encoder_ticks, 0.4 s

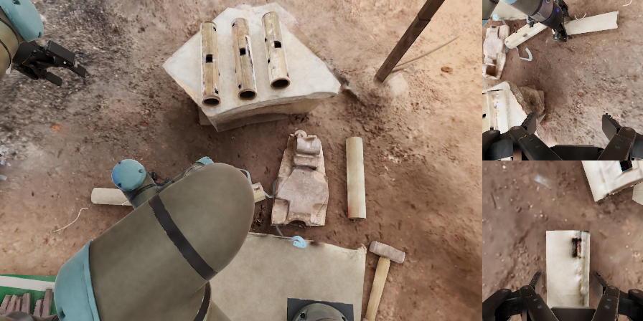R joints 133 -43 108 -161 -85 -49, 330 291 -161, 0 12 -99, -100 -4 0, 71. L joints 108 -67 86 -104 -115 15, 569 443 172, 3 -42 -91, -8 91 -42, 87. Camera 161 -45 796, 33 5 -94, 8 -100 -2
3562,1563,3276,221,1080,1496,71,3279,1284,3032,869,745,2222,87

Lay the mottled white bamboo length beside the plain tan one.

3562,1563,3276,220,1080,1496,32,3279,1284,3032,869,745,2222,88
